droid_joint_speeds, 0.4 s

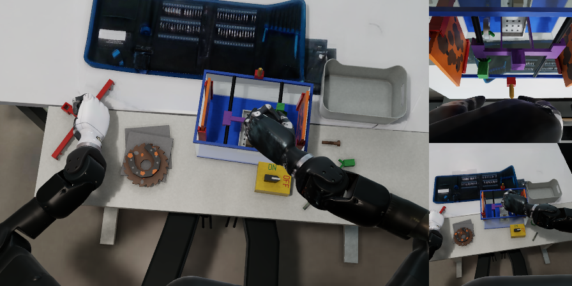R joints -74 -42 71 -17 -71 -4 25, 498 -30 228, 71 4 -70, -6 100 -1, 40, tips -33 82 169, -36 143 179, -33 94 115, -52 95 112, -70 99 108. L joints -25 50 -34 -9 93 4 -49, 465 405 45, 24 66 -71, 94 -34 0, 16, tips 4 93 163, 5 135 175, 14 99 111, 32 102 111, 50 107 111. Camera 145 10 1279, 25 5 -97, 20 -98 0

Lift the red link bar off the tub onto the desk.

[0.00, 0.00, 0.00, 0.00, 0.00, 0.00, 0.00, 0.57, 0.000, 0.000, 0.000, 0.000, 0.000, 0.000, 0.000, 0.000, 0.000, 0.000, 0.000, 0.000, 0.000, 0.000, 0.000, 0.03, -0.04, 0.00, 0.06, 0.04, 0.02, 0.06, 1.00, 0.000, 0.000, 0.000, 0.000, 0.000, 0.000, 0.000, 0.000, 0.000, 0.000, 0.000, 0.000, 0.000, 0.000, 0.000]
